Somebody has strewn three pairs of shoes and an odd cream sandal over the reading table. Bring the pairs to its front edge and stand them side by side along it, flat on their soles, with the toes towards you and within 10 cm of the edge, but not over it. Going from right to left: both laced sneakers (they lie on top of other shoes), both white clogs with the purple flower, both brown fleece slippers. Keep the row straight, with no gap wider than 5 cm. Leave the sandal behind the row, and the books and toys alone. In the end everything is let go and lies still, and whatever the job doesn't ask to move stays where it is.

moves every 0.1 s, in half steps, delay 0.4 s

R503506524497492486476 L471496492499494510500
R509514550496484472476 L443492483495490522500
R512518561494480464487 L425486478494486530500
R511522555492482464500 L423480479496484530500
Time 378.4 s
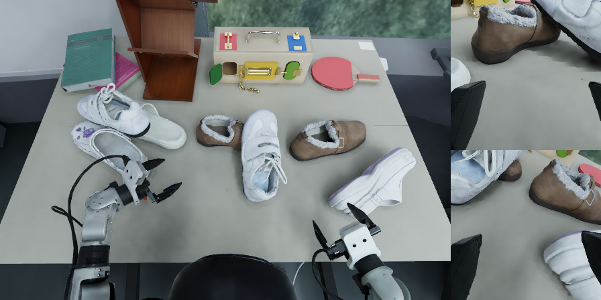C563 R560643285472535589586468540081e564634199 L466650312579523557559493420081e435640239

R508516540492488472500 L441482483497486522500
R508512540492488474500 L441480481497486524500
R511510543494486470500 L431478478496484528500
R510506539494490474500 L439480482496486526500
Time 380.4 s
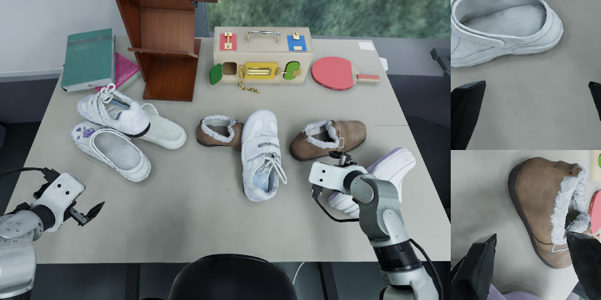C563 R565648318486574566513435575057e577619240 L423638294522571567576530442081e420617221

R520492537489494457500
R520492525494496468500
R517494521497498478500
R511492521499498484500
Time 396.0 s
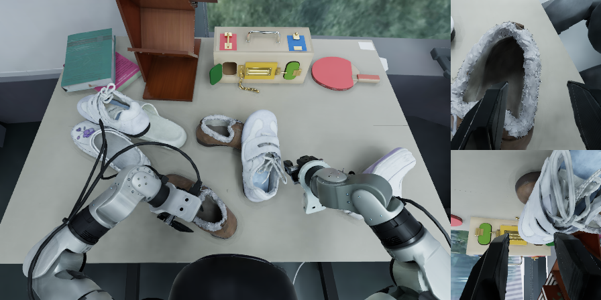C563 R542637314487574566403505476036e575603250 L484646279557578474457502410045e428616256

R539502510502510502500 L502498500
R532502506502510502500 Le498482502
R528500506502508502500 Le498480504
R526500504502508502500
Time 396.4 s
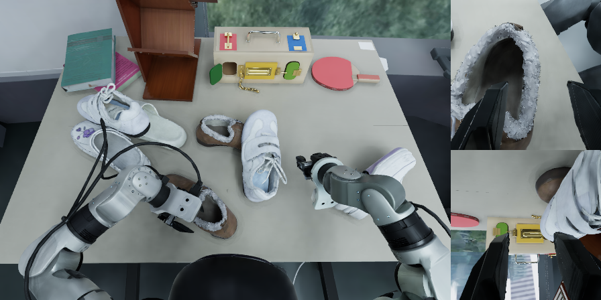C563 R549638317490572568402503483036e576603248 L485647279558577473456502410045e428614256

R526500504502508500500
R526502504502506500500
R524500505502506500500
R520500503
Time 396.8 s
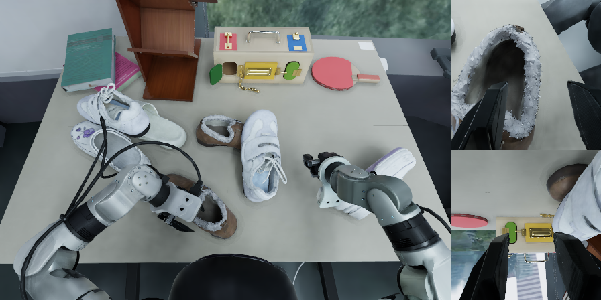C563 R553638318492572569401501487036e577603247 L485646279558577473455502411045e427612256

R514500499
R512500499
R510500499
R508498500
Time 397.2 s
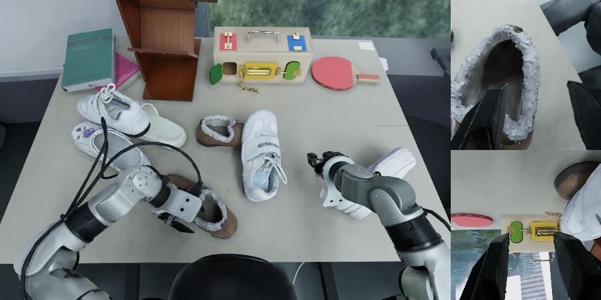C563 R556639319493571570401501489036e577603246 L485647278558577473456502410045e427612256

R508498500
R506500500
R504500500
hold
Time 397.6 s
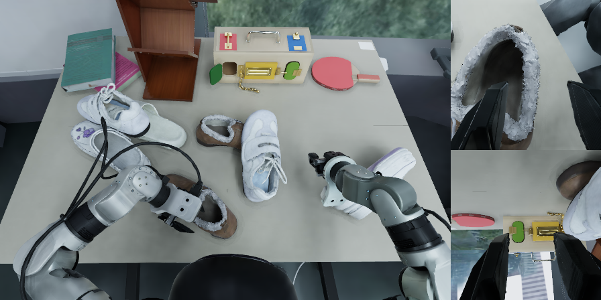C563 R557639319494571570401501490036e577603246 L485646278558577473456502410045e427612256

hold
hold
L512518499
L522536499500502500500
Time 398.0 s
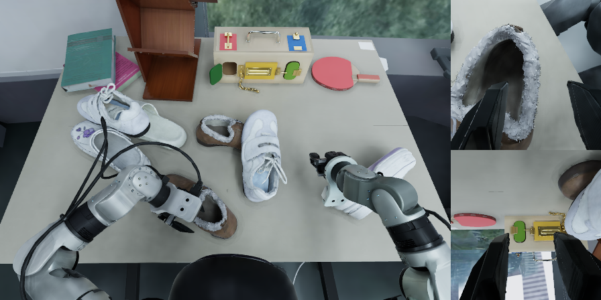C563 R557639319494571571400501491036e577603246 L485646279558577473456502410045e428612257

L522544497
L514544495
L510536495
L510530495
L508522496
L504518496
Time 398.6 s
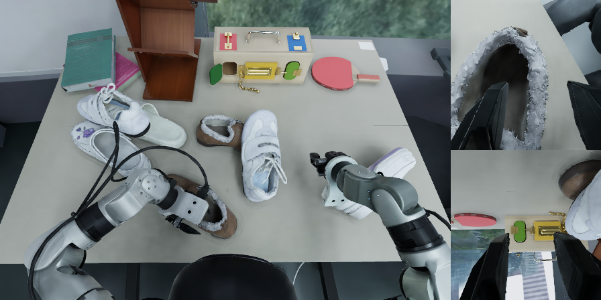C563 R558639319494571571400501491036e577603246 L488651278558576473455502411045e429615258

L502510496500502500460
L502506496500502500460
L502504496500502500471
L502506496500502500487
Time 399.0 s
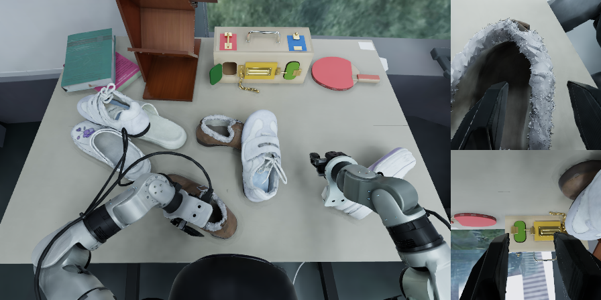C563 R558639319494571571400501491036e577603246 L490655278558577473455502411045e430617258

L502504496500502500487
L502504498500500500487
L502486498
L502470500
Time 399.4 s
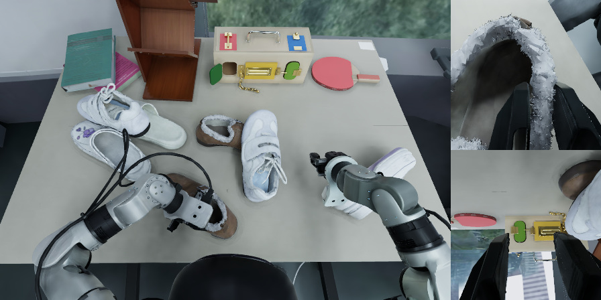C563 R558639319494571571400501491036e577603246 L490656278558577473455502411014e430618258

L501446512502486500490
L504428528506476498490
L496424540506464498490
L491424547506460498490
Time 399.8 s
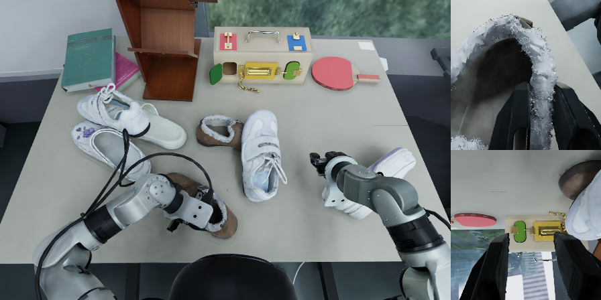C563 R558639319494571571400501491036e577603246 L490656278557577473455502411014e430617258

L477434551504456498490
L469440554504454498490
L459448555502454498490
L453452557504454498490
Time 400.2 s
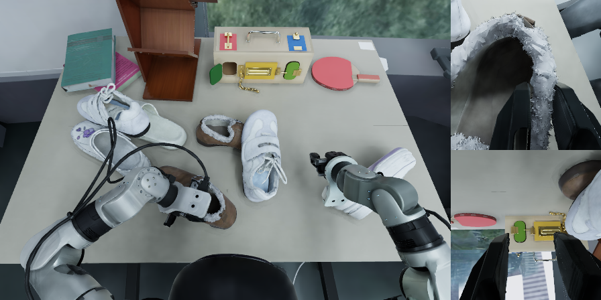C563 R558639319494571571400501491036e577603246 L489645282560578483469503405014e429612258

L447456555504454496490
L443458553504454496490
L437460552504454496490
L431464548502454496490
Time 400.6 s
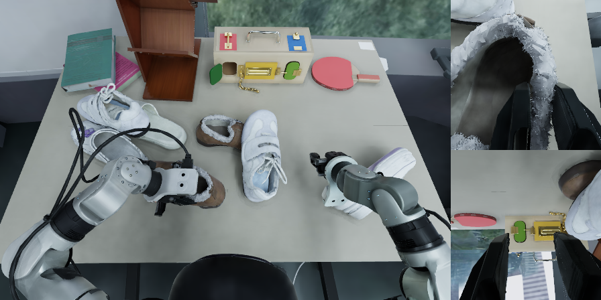C563 R558639319494571571400501491036e577603246 L483637290562579500496503400014e427607256

L452472533504470498490
L452474529504470498490
L442472532504466498490
L448474529504470498490
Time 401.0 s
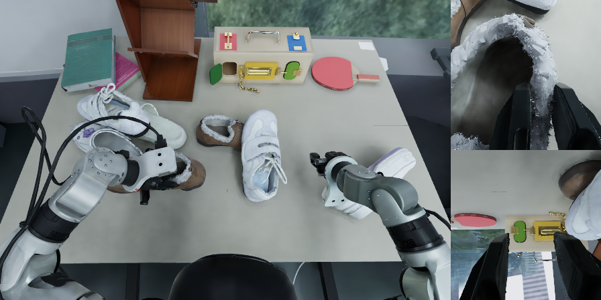C563 R558639319494571571400501491036e577603246 L473631298560578517523503403014e425603253

L443474525504470498490
L435474524504466498490
L441476522504470500490
L441476520504470498490
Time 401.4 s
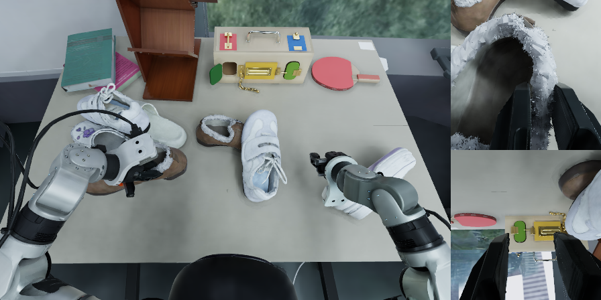C563 R558639319494571571400501491036e577603246 L463628303556578528542503409014e423601250

L431474520504466498490
L437474518506468498490
L435476516506468500490
L429476512504466500490
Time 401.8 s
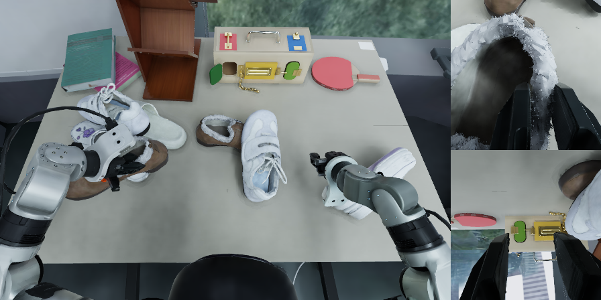C563 R558639319494571571400501491036e577603246 L454626306550578537557502418014e422599248

L435480512504470500490
L428482508504468500490
L420480509506464502490
L432482506506468502490
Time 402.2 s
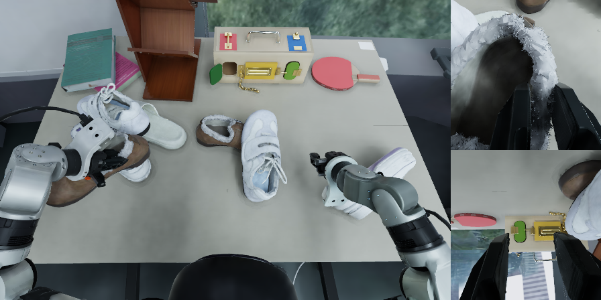C563 R558639319494571571400501491036e577603246 L444624309543577546571502430014e422597246

L432486504504468502490
L424490503504464500490
L434490502504470502490
L430500502504468502490
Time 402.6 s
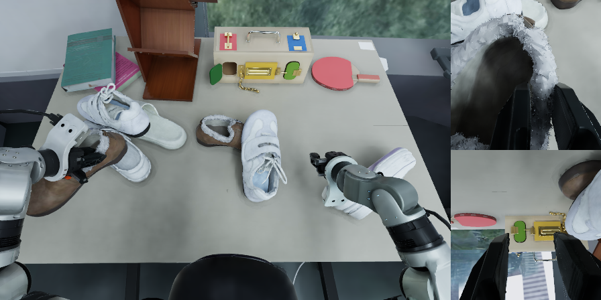C563 R558639319494571571400501491037e577603246 L432622310534577554583502445014e422596244

L424508504504464502490
L434506504504468502490
L440516508504470500490
L440530510502468500490
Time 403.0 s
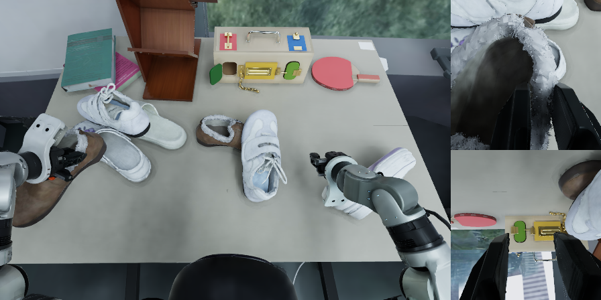C563 R558639319494571571400501491037e577603246 L422623310523577559592502461014e421596243

L442532509502470500490
L449536511504470502490
L455544513502472502490
L461544512502474500490
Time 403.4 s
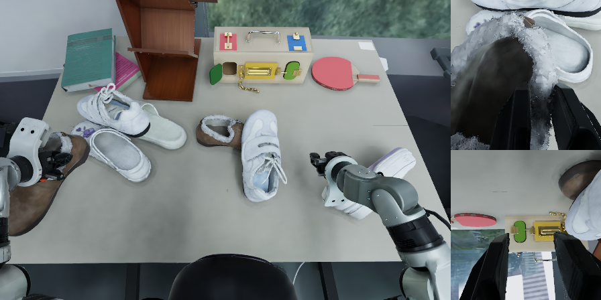C563 R558639319494571571400501491037e577603246 L411627311512578562598503479014e421597244

L465526512504480502490
L470520508504482502490
L476520505502486502490
L482518505502488502490
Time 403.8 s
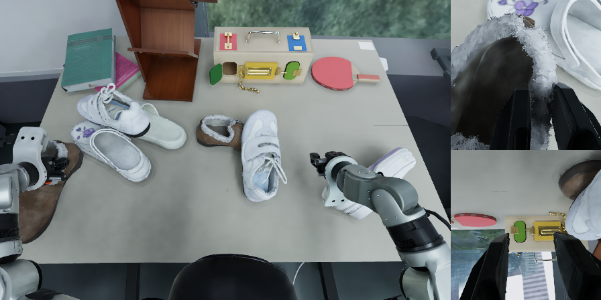C563 R558639319494571571400501491037e577603246 L404637313502579561600501496014e422602246

L484512505504490504490
L484508503504492504490
L488504505504494502490
L488502507504494502490
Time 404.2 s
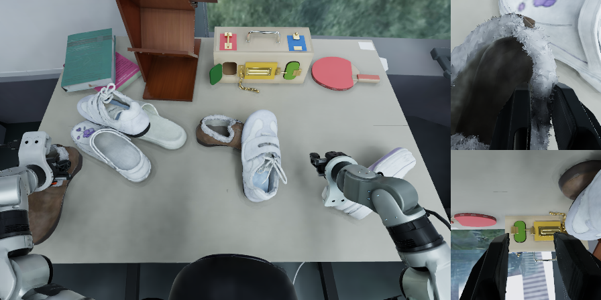C563 R558639319494571571400501491037e577603246 L401644314496579561600501505014e422606248

L486504505502494502490
L486502505502494504490
L488498503502496504490
L488492501
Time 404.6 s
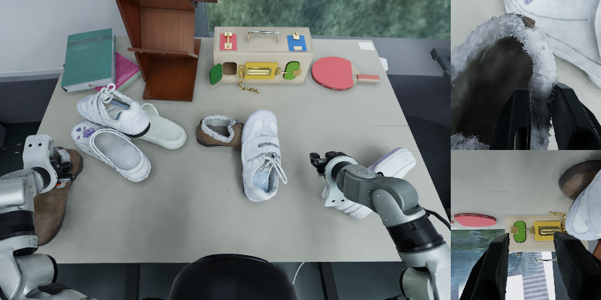C563 R558639319494571571400501491037e577603246 L400648315493579561600501509014e423608249

L490490501
L492490500
L492490500
L492490500
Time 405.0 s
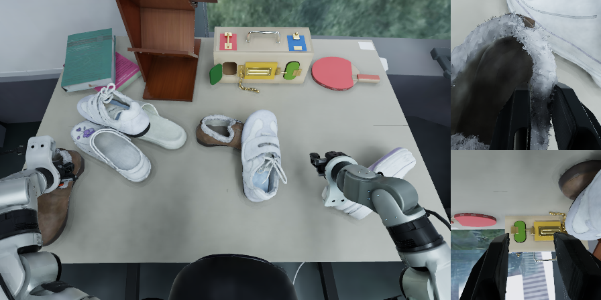C563 R558639319494571571400501491037e577603246 L399650315493579561599500512014e423609250

L494492500
L496492500
L496494500
L496498500
hold
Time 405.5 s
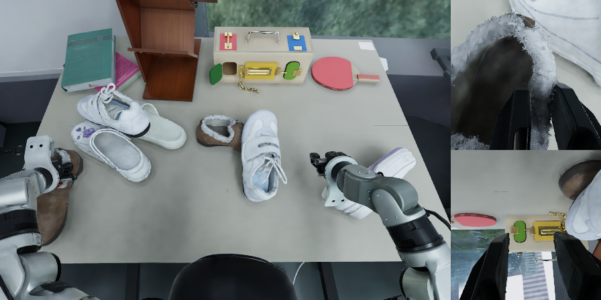C563 R558639319494571571400501491037e577603246 L399649315492579561599501512014e423609250

hold
hold
hold
R490506493491508511500 L494510498500490498490
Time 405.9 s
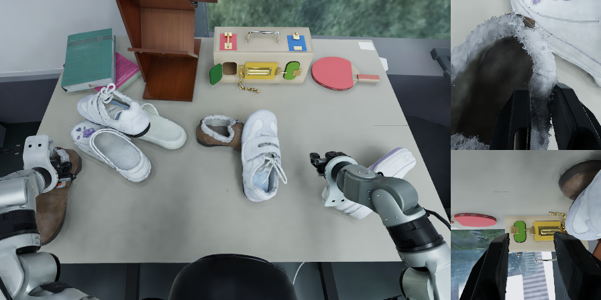C563 R558639319494571571400501491037e577603246 L398648315491578562599502512014e423608250

R479514487483518521500 L488522497500482498490
R469516482476522531500 L492530496500484496490
R465510482476524533500 L500534498500494496490
R467506482474524534500 L502530500
R465506480474524534500 L502522502
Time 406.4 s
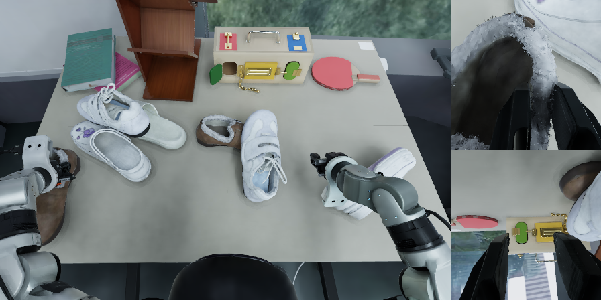C563 R557640318495573569400499494037e577603246 L397649315488578561599503515014e423609250

R469506478472524532500 L500514500
R469506476472524532500 L500508500
R468502474472522532500 L500504498500498498524
R468500474472522532500 L502506498500500498524
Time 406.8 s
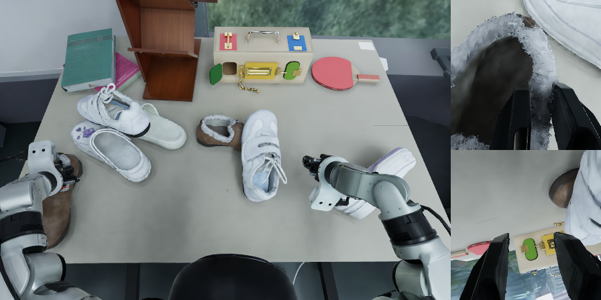C563 R553641315491581559402481511037e576604248 L397655315487579560598502520014e424612250

R470498474470522530500 L506492492498500498518
R470496474470522530500 L507482486
R470496472468522530500 L511470479
R470498472468522530500 L513466479
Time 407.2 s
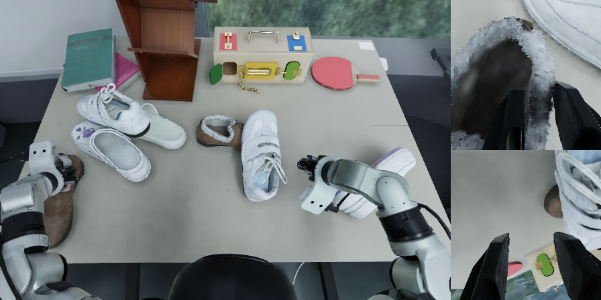C563 R549642311484587547410468529037e575605250 L396655315486578561598501520026e423612250

R468498472466522528500 L515462479
R468496472466522528500 L517460479
R466498472465522526500 L515476485
R466498472463520524500 L512494493
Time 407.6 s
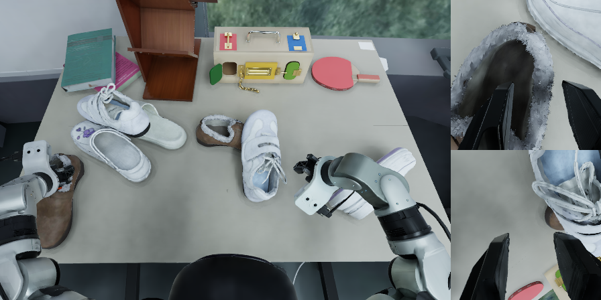C563 R545642307476591534422461548037e575605250 L396650313485578561598503520037e422610247

R464502472463520522500 L508504498
R466504474461520522500 L504506496
R477504483475512516500 L504506496
R477508489481506511500 L504506498
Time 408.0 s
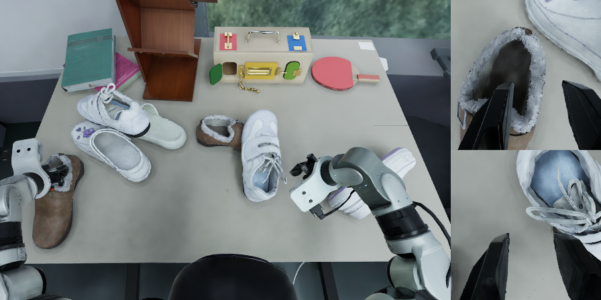C563 R541641302466592520436462567037e575605251 L397644310486578561598502520037e421606244

R481510491486504507500e496488508 L502506498
R481514491486504507500e496488508 L500504498
R483516491486506505500
R483518491486506507500
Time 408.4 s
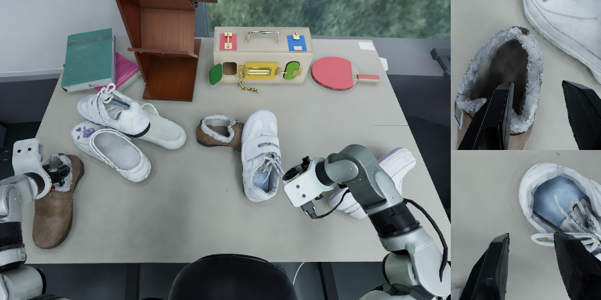C563 R536642299458590507447469579037e574606252 L398644310486578561598501520037e421606244

R482512495488504507500
R482510495488504507500
R488508495490502505500
R492504494
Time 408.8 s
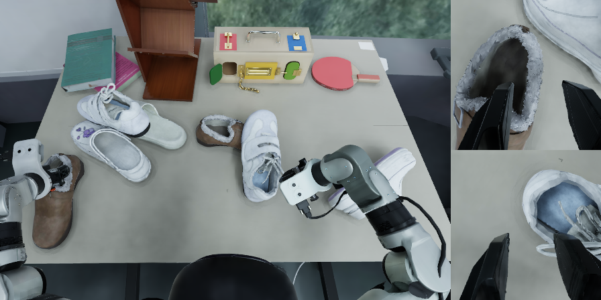C563 R535644298456590502451474583037e573605253 L398644310487578561598501520037e421606244

R494502496e500490502
R494502496e500490502
R494500496
R496500498
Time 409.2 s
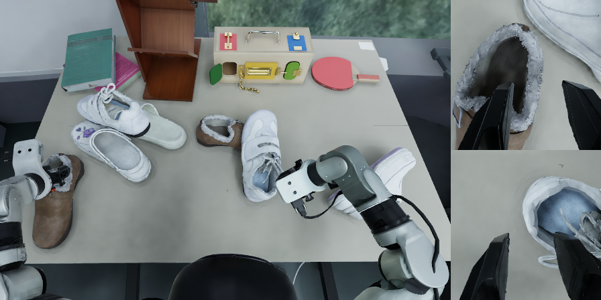C563 R533646297453589499454477586037e572606254 L398644310487579560598501520037e421606244

hold
hold
hold
hold
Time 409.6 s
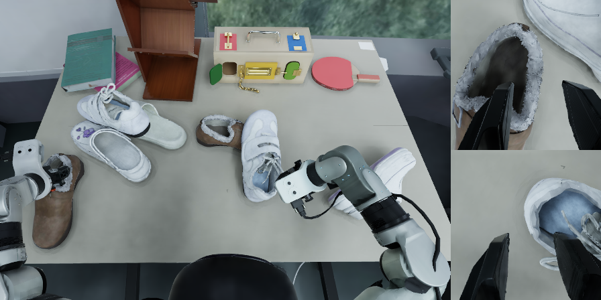C563 R532646297453588498454478586037e572605254 L398644310487579560598501520037e421606244

hold
hold
hold
R492514502
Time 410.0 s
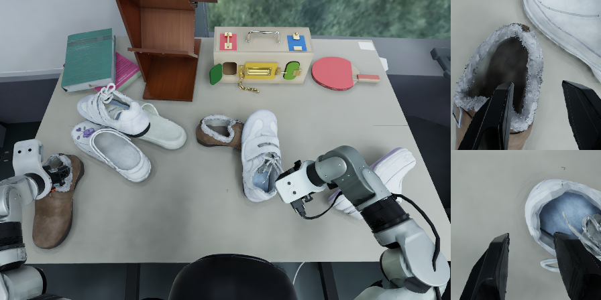C563 R532646297453588497454478586037e572605254 L398644310487579560598501520037e421606244

R486530505
R488536505
R496540502
R496538500
R494538498
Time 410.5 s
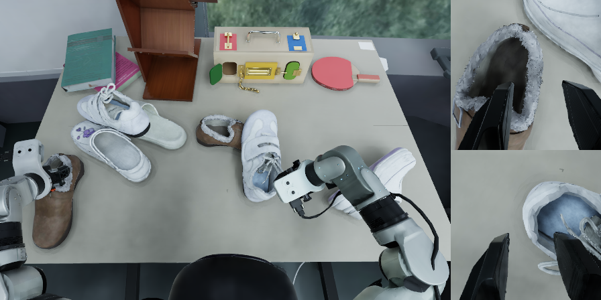C563 R530647297452587497453477585037e572605255 L398644310487579560598501520037e421606244

R496536498
R496534498
R500528498
R502522498
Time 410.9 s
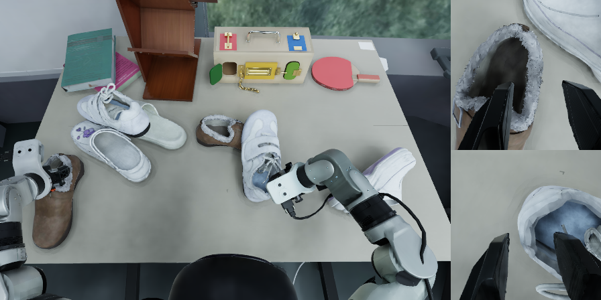C563 R528652298451587498454476585037e571608256 L398644310487579560598501520037e421606244

R504514498498502498464
R504510498498500498464
R506510496498500498479
R504510496500500498488
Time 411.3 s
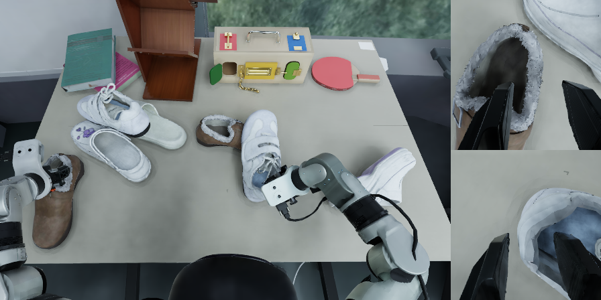C563 R526656298451587498454476585037e570610257 L398644310487579560598501520037e421606244

R502508496500500498488
R504508498498500498487
R506490498498502498490
R506472498
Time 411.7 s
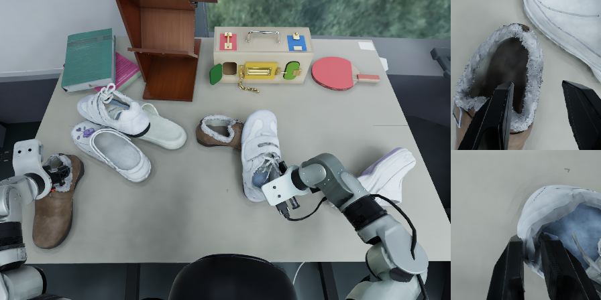C563 R527656299452587498454477586014e569610257 L398644310487579560598501520037e421606244

R514456501494518494490
R516442507492530496490
R509444515492538498490
R507456514488540499490
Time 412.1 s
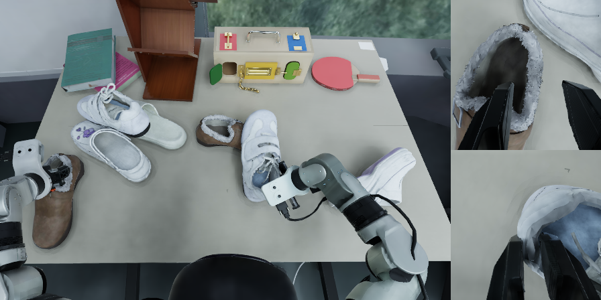C563 R527656298452588497454478586014e570609257 L398644310487579560598501520037e421606244

R505470514486542499490
R505474516486542499490
R505480520488542499490
R503482520488542501490
